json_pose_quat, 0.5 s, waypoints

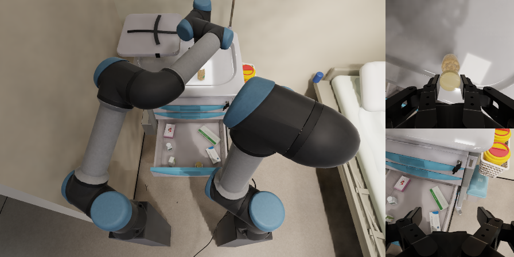R 420 -233 74, 59 16 -79, 26 -97 0, 85. L 766 -55 151, 0 0 -100, 37 -93 0, 30. Camera -123 -28 938, 51 2 -86, 0 -100 -2
{"right": {"position": [0.420, -0.233, 0.074], "rotation": [0.045, -0.938, -0.123, -0.321], "gripper": 0.085}, "left": {"position": [0.766, -0.055, 0.151], "rotation": [0.001, 0.982, 0.188, 0.001], "gripper": 0.030}}

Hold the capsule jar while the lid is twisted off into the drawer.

{"right": {"position": [0.420, -0.232, 0.074], "rotation": [0.042, -0.937, -0.124, -0.325]}, "left": {"position": [0.747, -0.057, 0.146], "rotation": [0.001, 0.985, 0.171, 0.001], "gripper": 0.000}}
